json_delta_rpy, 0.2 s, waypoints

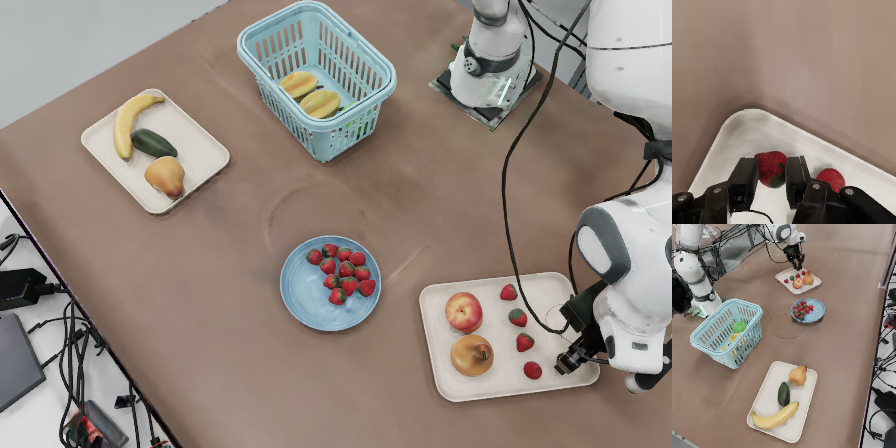R 392 547 41, 11 8 -99, 99 -9 10, 23. Camera 839 410 966, -31 -34 -89, -74 67 0

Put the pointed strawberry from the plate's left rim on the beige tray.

{"arm": {"position": {"x": 7.1, "y": 4.3, "z": -4.8}, "rotation": {"roll": -0.6, "pitch": -0.5, "yaw": -0.2}, "grip": 0.00}}
